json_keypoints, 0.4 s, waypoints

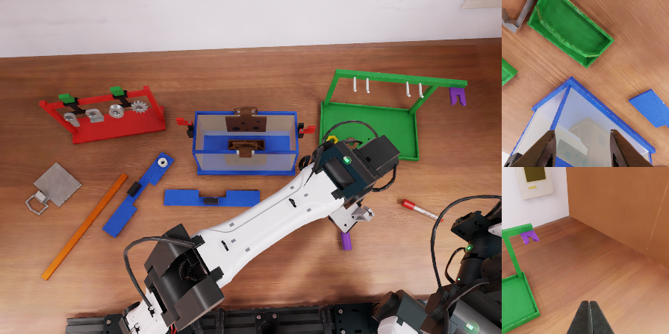R 192 -410 255, 75 -62 -22, -64 -77 0, 0. L 265 -102 154, 29 4 -96, -67 72 -18, 33. Camera 72 27 797, 35 -1 -94, -4 -100 0
{"right": {"points": [102.1, -335.5, 281.3, 198.5, -402.4, 254.6, 185.8, -417.8, 254.6]}, "left": {"points": [230.2, -106.0, 268.9, 247.4, -82.4, 149.5, 283.2, -120.9, 159.0]}}

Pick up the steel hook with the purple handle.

{"right": {"points": [103.0, -334.6, 286.5, 198.5, -403.5, 261.3, 185.4, -418.7, 261.3]}, "left": {"points": [196.6, -161.8, 249.0, 225.6, -134.6, 132.8, 243.5, -183.5, 137.6]}}
